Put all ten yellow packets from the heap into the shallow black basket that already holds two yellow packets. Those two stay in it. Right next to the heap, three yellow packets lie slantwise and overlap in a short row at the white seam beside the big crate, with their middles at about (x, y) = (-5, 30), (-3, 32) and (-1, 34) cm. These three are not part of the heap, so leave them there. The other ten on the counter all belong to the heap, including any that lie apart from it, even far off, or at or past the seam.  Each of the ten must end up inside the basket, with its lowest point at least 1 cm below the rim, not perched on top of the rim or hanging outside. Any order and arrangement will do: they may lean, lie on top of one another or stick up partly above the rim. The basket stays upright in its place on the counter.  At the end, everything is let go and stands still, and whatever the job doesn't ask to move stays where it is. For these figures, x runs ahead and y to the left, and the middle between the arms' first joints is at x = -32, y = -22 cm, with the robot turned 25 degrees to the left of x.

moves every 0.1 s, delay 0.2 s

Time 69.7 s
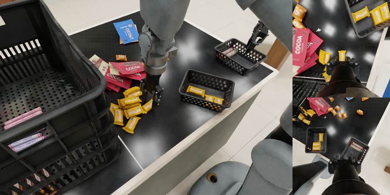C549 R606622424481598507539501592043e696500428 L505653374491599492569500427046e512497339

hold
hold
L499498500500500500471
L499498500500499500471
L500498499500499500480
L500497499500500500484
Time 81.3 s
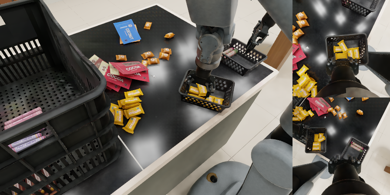C549 R606622424481598507539501592043e696500428 L552643384503600509589501454069e517491338

L476459500501500500508
L467460498501500500508
L478477499500500500506e513477482
L494493502e516486501
hold
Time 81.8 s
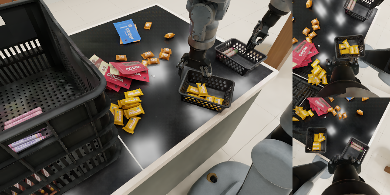C549 R606622424481598507539501592043e696500428 L543626382504600509589501454076e516481324

hold
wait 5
L493503499499496499500e500501501
L474511495495487499500e500504508
L449520491491476499500e502508517
L429524489489468500500e503512524
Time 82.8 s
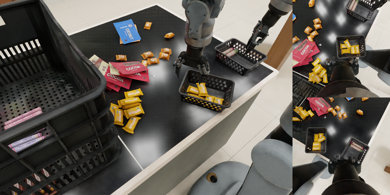C549 R606622424481598507539501592043e696500428 L540626382505600507591499458077e520478326

L414522491491464502500e504515527
L409515495494465504500e504516527
L412507498497470505500e504515524
L427501502500477506500e504513519
L452499502500487505500e503508512
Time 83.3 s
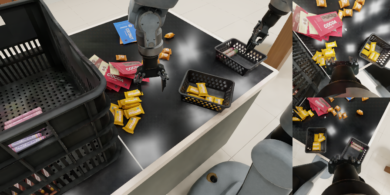C549 R606622424481598507539501592043e696500428 L504635377505600495599496516077e521484337

L481499500500496502500e501504506
L497501500
L501501499
L501501499
L501501498
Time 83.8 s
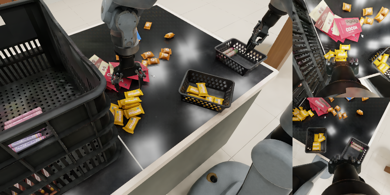C549 R606622424481598507539501592043e696500428 L487635378500600496595501533077e522487341

L501501498
L501501499
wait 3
L502514498501500502500
L502528498502500504500
L504531495502501504500e479514492
L502526497503501504500e474513484
L503518501
L504513501
L500506502500500500465e484508488
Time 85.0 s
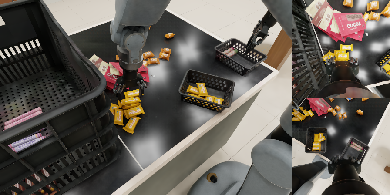C549 R606622424481598507539501592043e696500428 L488648377494600500595506532077e515492339

L498501502500500500465e483506484
L499498503501499500475
L499498503501500500482
L501487502501500500482
L503476502501500500482
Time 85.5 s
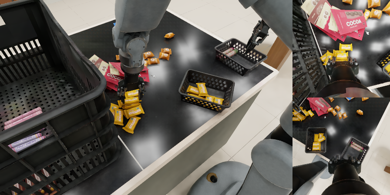C549 R606622424481598507539501592043e696500428 L488649377494600500595506532061e512494336

L505464502
L508459500
L504474501
L501492500
L501500498
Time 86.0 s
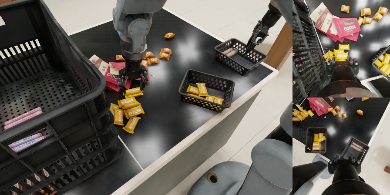C549 R606622424481598507539501592043e696500428 L490635378494600502595505532061e515485331

hold
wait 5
L515498501500503500490
L529496503501505500490
L523496504501504500490
L523497504501504499490
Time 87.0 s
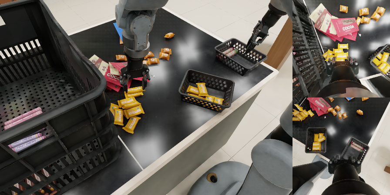C549 R606622424481598507539501592043e696500428 L493634378494600501595505530061e517483330

L529496505501504500490
L536495506501505500490
L537496505501505499490e503495497
L536498505501505499490e499498495
L537498506501505499490
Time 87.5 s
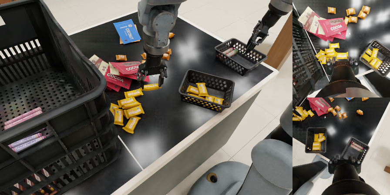C549 R606622424481598507539501592043e696500428 L508632380495600503597504523061e522479331

L536498506501505500490
L536498506501505500490e499500499
L536499505501505500490e492504496
L538500505502505499490
L538501505501505498490
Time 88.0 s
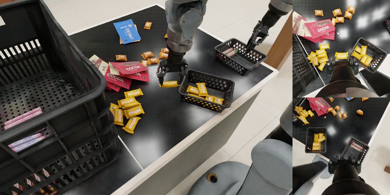C549 R606622424481598507539501592043e696500428 L526631382495600505599504515061e523478331

L536502504501505499490e495507505
L535503505501505500490e490512504
L539504504501505499490
L537504506501505499490
L535507504501505499490e493517512
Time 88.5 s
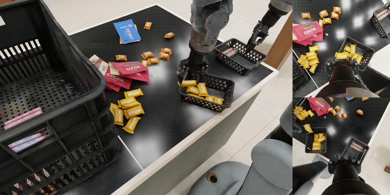C549 R606622424481598507539501592043e696500428 L546632385497600507600502506061e521482334

L535509505501504499490e486523512
L537509504501504499490
L534512506502506499490
L532517504501507499490e492529519
L520513502501504499490e482531509
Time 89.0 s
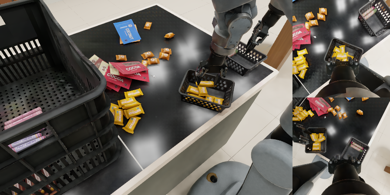C549 R606622424481598507539501592043e696500428 L562636387499600509600501499061e521489341

L513512504
L508515504
L506512503500500500514e486527504
L501505503500500501511e478528496
L500490504501500500508
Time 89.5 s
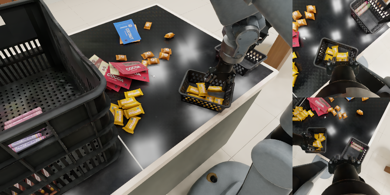C549 R606622424481598507539501592043e696500428 L570644387500600509600501494061e518499347

L499479503
L492471502e486490477
L487469501e485489473
L481468500
L475468500
